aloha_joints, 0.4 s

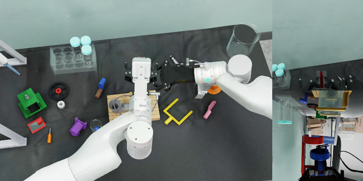R joints 73 35 -91 -61 -113 10 -52, 548 -17 216, 16 95 -26, -99 14 -8, 10. L joints -48 22 66 -102 -67 16 64, 576 2 261, 97 -13 -21, -13 -99 -1, 6. Camera 86 69 1083, 44 -5 -90, -11 -99 0
[-0.845, 0.386, 1.154, -1.777, -1.169, 0.288, 1.113, 0.08, 1.272, 0.609, -1.590, -1.063, -1.970, 0.179, -0.903, 0.14]

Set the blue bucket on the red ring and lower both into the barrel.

[-0.845, 0.386, 1.154, -1.777, -1.169, 0.288, 1.113, 0.00, 1.271, 0.593, -1.591, -1.028, -1.989, 0.212, -0.897, 0.00]
